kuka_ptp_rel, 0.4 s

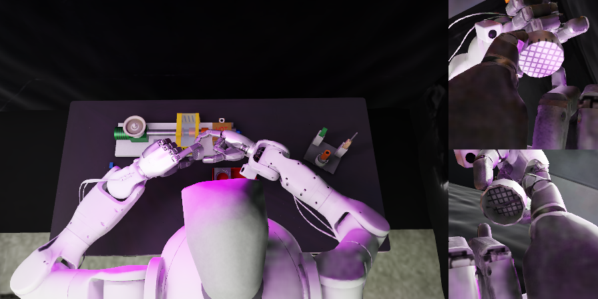R joints 42 -34 33 96 -52 11 5, 387 72 254, -37 93 2, -88 -36 30, 60, tips -56 -59 202, -54 -132 202, -28 -77 98, -6 -78 91, 12 -85 82. L joints 19 -65 57 114 -128 -37 22, 387 96 264, 46 -75 -48, 41 -31 86, 43, tips -50 71 198, -50 125 198, -26 79 99, -6 81 93, 13 87 83. Camera 22 17 1262, 35 -1 -94, -3 -100 0

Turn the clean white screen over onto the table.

R: PTP_REL {A1 -0.06, A2 0.55, A3 -0.24, A4 0.26, A5 -0.29, A6 -0.62, A7 -0.42}
R: GRIP(62.0)
L: GRIP(26.8)
